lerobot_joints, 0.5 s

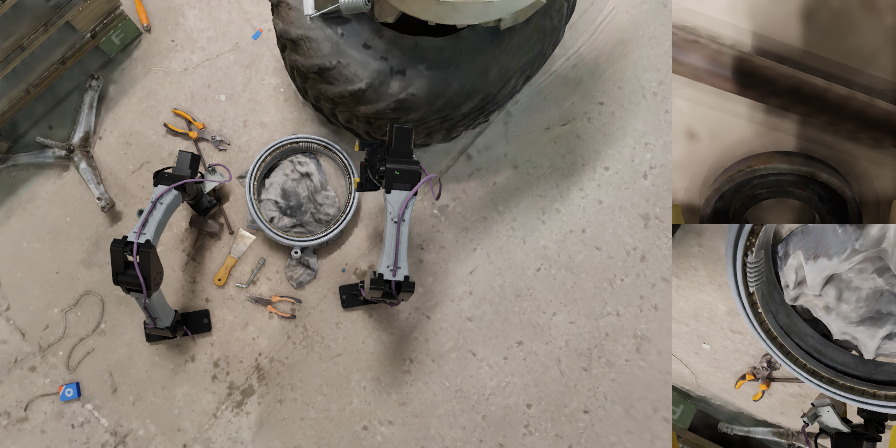R joints -14 94 103 -84 -29 87, 339 -305 275, 34 41 -85, -94 20 -28, 68. L joints -19 123 87 -55 0 36, 373 171 12, -1 0 -100, -82 -58 1, 65. Camera 111 -217 1361, 8 -1 -100, -17 -99 -1
{"right_j1.pos": -14.3, "right_j2.pos": 94.3, "right_j3.pos": 103.3, "right_j4.pos": -83.9, "right_j5.pos": -28.7, "right_j6.pos": 87.1, "right_grip.pos": 72, "left_j1.pos": -19.3, "left_j2.pos": 122.7, "left_j3.pos": 87.2, "left_j4.pos": -54.7, "left_j5.pos": 0.1, "left_j6.pos": 35.7, "left_grip.pos": 69}

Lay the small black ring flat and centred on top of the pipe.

{"right_j1.pos": -14.3, "right_j2.pos": 94.3, "right_j3.pos": 103.3, "right_j4.pos": -83.9, "right_j5.pos": -28.7, "right_j6.pos": 87.1, "right_grip.pos": 72, "left_j1.pos": -19.3, "left_j2.pos": 122.7, "left_j3.pos": 87.2, "left_j4.pos": -54.5, "left_j5.pos": 0.0, "left_j6.pos": 35.7, "left_grip.pos": 5}
